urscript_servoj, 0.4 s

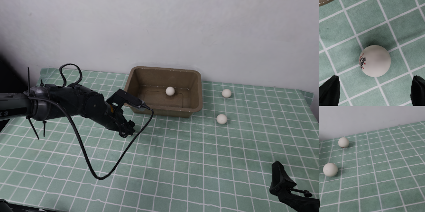R joints -7 2 2 1 16 7, 185 -319 166, 95 -11 -31, -15 -98 -12, 100. L joints -25 93 -49 -4 29 4, 305 149 80, 30 -14 -94, -44 -90 0, 64. Camera 34 -11 558, 61 8 -78, 14 -99 0
servoj([-0.1190, 0.0402, 0.0404, 0.0129, 0.2753, 0.1177]) # right
rq_move(0) # right
servoj([-0.4375, 1.6305, -0.8487, -0.0746, 0.5127, 0.0622]) # left
rq_move(93) # left

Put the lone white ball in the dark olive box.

servoj([-0.4349, 1.6491, -0.8550, -0.0712, 0.5159, 0.0603]) # left
rq_move(94) # left
